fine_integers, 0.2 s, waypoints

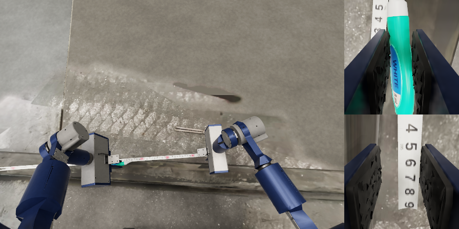R 470 -141 111, 1 0 -100, 100 8 1, 23. L 424 207 152, 2 -25 -97, -98 -18 3, 13. Camera 343 -1 910, 35 1 -94, 2 -100 0
46973,-14080,11053,21219,23081,137,2334,42363,20724,15225,22715,-18834,2605,1300

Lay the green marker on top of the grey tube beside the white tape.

46973,-14081,11053,21212,23087,137,2187,40944,21425,15271,20466,-21056,2187,0
